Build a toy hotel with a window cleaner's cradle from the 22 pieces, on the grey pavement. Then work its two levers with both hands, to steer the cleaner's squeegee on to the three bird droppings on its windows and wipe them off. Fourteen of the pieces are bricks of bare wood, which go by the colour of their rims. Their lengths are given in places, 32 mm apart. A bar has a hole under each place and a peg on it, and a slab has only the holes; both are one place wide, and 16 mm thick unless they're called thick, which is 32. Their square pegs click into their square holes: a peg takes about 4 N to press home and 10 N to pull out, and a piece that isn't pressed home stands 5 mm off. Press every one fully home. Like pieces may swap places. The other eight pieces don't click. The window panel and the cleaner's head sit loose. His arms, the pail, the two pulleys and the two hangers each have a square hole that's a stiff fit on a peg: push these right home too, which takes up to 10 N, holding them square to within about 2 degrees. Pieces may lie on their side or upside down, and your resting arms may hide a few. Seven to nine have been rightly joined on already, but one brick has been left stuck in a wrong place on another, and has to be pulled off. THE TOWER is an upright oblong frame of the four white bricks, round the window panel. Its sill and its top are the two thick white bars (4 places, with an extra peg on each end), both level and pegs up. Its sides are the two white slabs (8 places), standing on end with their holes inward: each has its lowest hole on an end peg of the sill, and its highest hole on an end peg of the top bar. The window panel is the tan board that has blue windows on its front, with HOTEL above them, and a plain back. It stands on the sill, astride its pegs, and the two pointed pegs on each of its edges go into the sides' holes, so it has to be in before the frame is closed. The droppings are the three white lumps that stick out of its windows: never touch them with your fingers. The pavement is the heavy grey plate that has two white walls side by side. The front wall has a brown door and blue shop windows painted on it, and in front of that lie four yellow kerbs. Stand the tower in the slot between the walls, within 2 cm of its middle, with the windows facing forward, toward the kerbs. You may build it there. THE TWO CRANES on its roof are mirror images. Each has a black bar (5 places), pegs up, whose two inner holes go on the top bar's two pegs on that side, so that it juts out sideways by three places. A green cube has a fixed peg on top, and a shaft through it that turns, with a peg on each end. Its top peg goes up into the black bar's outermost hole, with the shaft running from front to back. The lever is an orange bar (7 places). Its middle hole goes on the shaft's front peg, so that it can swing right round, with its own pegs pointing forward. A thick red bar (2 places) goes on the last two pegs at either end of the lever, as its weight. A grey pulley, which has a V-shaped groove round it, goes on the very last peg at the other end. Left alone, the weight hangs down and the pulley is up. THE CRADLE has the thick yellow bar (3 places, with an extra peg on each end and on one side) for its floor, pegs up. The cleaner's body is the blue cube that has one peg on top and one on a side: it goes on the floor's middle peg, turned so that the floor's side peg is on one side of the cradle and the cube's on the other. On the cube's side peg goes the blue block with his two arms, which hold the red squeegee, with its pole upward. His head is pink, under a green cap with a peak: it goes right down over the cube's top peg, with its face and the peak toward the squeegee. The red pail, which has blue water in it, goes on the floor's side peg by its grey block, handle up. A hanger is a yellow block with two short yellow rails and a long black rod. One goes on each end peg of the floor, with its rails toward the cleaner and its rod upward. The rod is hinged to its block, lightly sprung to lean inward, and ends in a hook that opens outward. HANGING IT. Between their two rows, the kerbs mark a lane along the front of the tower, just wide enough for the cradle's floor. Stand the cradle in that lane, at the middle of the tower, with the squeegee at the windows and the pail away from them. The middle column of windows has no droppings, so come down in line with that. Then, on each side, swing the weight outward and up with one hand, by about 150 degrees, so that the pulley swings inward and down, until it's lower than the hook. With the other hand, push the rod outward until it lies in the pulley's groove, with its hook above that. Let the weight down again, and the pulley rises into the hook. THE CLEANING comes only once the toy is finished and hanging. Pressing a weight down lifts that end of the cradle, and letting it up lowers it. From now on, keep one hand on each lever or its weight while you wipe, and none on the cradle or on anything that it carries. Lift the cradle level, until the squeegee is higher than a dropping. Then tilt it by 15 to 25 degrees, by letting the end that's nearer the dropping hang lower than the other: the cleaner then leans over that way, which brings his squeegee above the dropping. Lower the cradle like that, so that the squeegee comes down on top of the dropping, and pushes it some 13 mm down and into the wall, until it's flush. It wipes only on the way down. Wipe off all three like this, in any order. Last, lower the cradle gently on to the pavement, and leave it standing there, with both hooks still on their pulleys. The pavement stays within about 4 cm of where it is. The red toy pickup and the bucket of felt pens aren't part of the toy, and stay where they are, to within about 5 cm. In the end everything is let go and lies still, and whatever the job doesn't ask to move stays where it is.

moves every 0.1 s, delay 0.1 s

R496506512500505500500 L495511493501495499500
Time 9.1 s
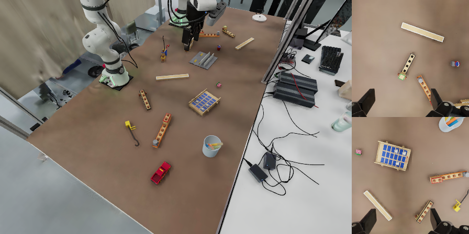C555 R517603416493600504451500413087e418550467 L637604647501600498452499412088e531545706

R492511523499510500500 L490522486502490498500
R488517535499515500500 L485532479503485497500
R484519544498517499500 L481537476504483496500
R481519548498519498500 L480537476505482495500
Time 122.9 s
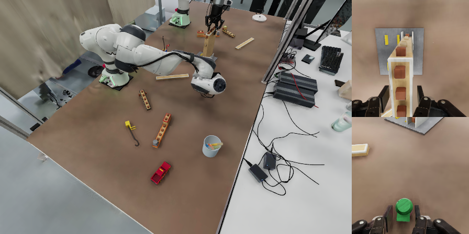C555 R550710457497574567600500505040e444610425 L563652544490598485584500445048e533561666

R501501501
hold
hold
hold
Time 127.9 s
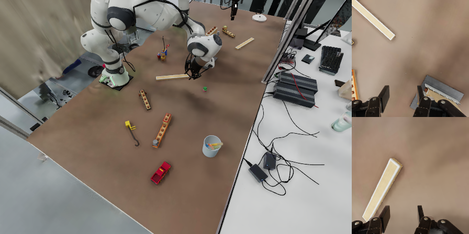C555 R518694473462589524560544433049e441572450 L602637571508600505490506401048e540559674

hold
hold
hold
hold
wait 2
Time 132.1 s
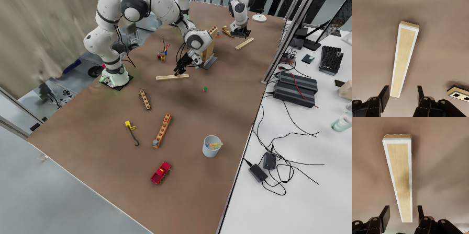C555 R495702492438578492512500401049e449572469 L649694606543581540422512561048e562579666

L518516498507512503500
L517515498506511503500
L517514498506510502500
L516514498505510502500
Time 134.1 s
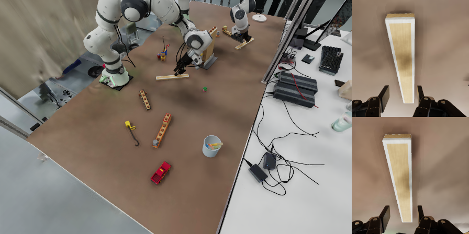C555 R495702492438578492512500401049e449572469 L656701607547579540435501576048e565586663

L498499503
L498499502
L497499502
L498499502
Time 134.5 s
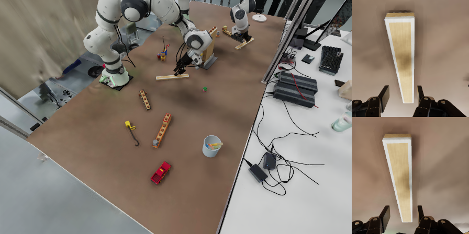C555 R494703492438578492512500401049e449572469 L656701607547579540434501575048e565586663

L498499502
L498499502
R493509500 L504507506
R487518500 L509515511
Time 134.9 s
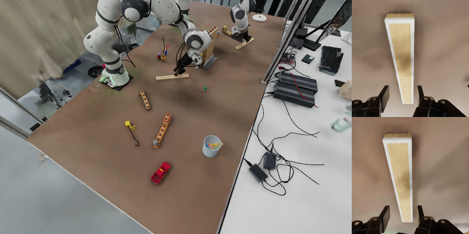C555 R494703492438578492512500401049e449572469 L656701607546579540434501575048e565587663

R484524499 L512522514
R484527498 L514527513
R488523497 L512526509
R492519497 L511521505
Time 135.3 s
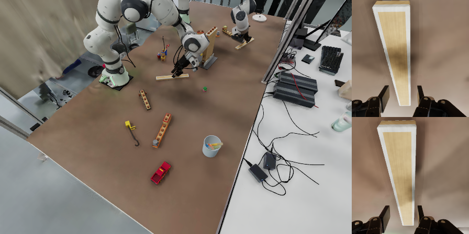C555 R489707493437577493513501401049e450572468 L659705611546579542433499574048e566588663

R498512497499500497500 L508514500
R502508497499500497500 L507508497
R504506496499500497500 L506505496
R504505496499500497500 L506504495
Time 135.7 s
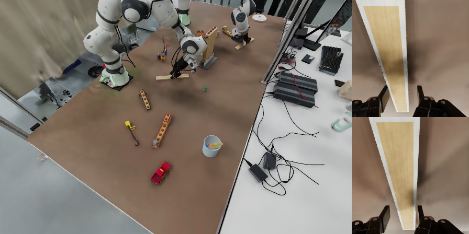C555 R487710493437577493512502401049e450573468 L659709613545579542433499574048e568590663

R504505496499500497460 L506504496499502498460
R504505496499499497460 L506504497500502498460
R503504496498499498460 L505504498500501498460
R502502496498499499464 L504504499500500499466
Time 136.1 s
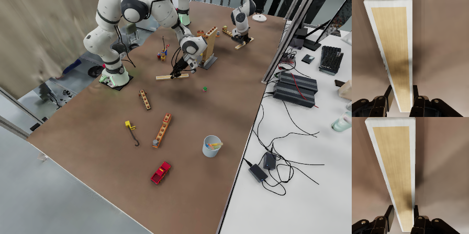C555 R487711492438578494512501401031e450573468 L660709612546579541434500575031e568590663

R502502497499499499468 L502503499500499499469
R502502497499499499468 L501503499499499500469
R502502497499499499468 L500503500499499500469
R502502497 L499503500
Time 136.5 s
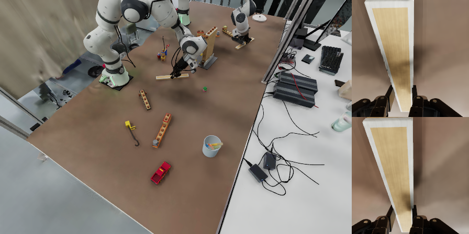C555 R487711492438578493512500401031e450573468 L661709612547578541434500575031e568590663

R502502497 L499503500
R502502497 L499503500
R502502497 L499503500
R502502497 L499503500
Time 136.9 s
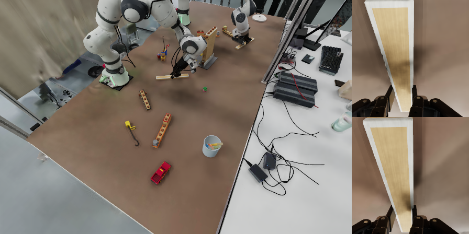C555 R487711492438578493512500401031e450573468 L661709612547578541434500575031e568590663

R502502497 L499503500
R502490497 L498492500
R502478497 L498480500
R501463498504498496490 L489467498496499503490
R500449499507496493490 L479454496493499506490
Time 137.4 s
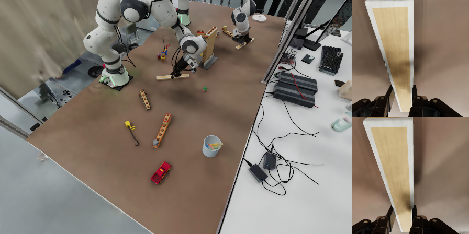C555 R488710492439579493512500401031e448571468 L662708612547579540434501575031e568590664

R497439500512493489490 L463445495487499511490
R494435502516492485490 L449441496484499515490
R492435503519491483490 L439441499482500518490
R490437501519491482490 L434442503482500519490
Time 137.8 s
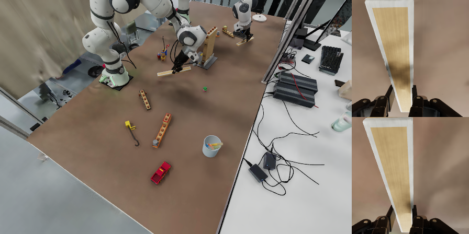C555 R491694492451587500519511402031e434559469 L654696605537589527430507571031e567580671

R489439501518490481490 L432445505481500519490
R490440501518490480490 L431447506481501518490
R491441502517489479490 L432449506482501518490
R493441503517489478490 L432450506482501517490
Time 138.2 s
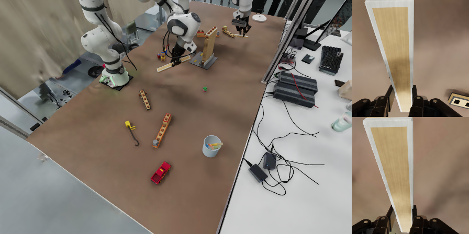C555 R490678492466593514529525408031e415548479 L639683601519598506427510567031e562567683

R499445505516489477490 L432451505482501517490
R505450507515489476490 L433452505482501517490
R516463511514489477490 L437456507484501515490
R525475515513490478490 L442459508485500513490
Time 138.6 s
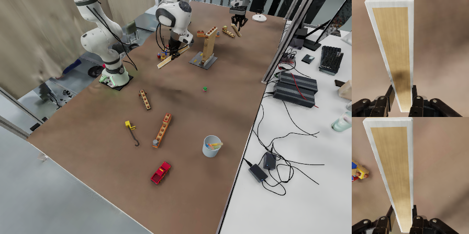C555 R491665491483595525542530414031e400544490 L623670597501599485423510564031e554557692

R528484518512491481490 L451466509488501510490
R532490522512491482490 L452468508488501510490
R537491524513490482490 L452469506488500511490
R536491524512491483490 L454471506489500510490
